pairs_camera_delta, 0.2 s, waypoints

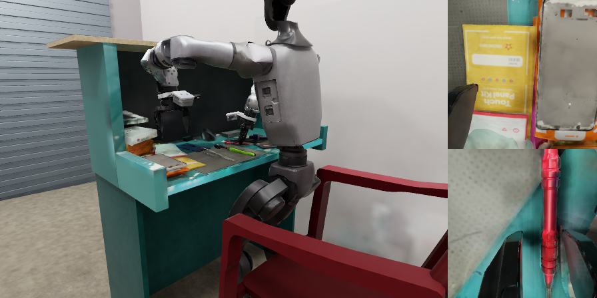R 69 -30 1140, -30 92 27, 12 -24 96, 25. L -143 -51 822, 12 99 12, -74 17 -65, 81. Camera 276, 0 -97 -25

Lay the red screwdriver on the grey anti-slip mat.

R: position x=-1 y=-1 z=+4 rotation rx=+0.6 ry=+0.0 rz=+0.1 grip=-25 | L: position x=+0 y=+0 z=+0 rotation rx=+0.0 ry=-0.1 rz=+0.0 grip=+1
